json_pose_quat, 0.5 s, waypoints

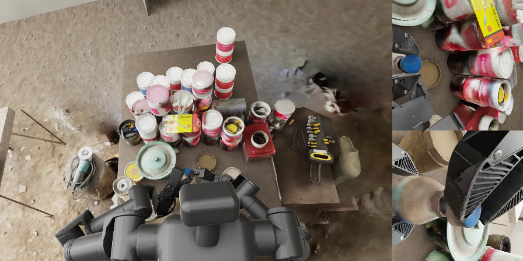R 312 77 111, 19 80 -57, 97 -23 0, 62. L 313 73 231, 68 -35 -65, -46 -89 0, 32. Camera -44 13 1443, 43 1 -90, -2 -100 -2
{"right": {"position": [0.312, 0.077, 0.111], "rotation": [0.290, -0.694, -0.550, -0.364], "gripper": 0.062}, "left": {"position": [0.313, 0.073, 0.231], "rotation": [0.098, 0.882, -0.213, 0.409], "gripper": 0.032}}

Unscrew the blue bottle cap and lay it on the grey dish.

{"right": {"gripper": 0.047}, "left": {"position": [0.314, 0.073, 0.237], "rotation": [0.097, 0.882, -0.214, 0.410], "gripper": 0.019}}
